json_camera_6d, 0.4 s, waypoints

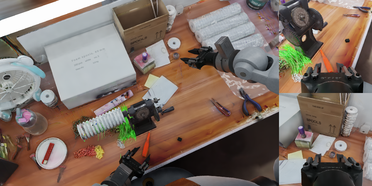R 183 -149 1027, -50 -22 84, 70 -68 25, 44. L 17 218 964, 42 -29 86, 81 55 -21, 44. Camera 1018, 0 -35 -94
{"right": {"position": [0.183, -0.149, 1.027], "rotation": [-0.512, -0.705, -0.490, 0.695, -0.675, 0.245], "gripper": 0.044}, "left": {"position": [0.017, 0.218, 0.964], "rotation": [0.415, -0.781, -0.466, 0.808, 0.552, -0.206], "gripper": 0.044}}

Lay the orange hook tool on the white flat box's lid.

{"right": {"position": [0.183, -0.149, 1.027], "rotation": [-0.513, -0.704, -0.490, 0.695, -0.676, 0.244], "gripper": 0.045}, "left": {"position": [0.023, 0.219, 0.994], "rotation": [0.418, -0.782, -0.463, 0.808, 0.552, -0.204], "gripper": 0.000}}
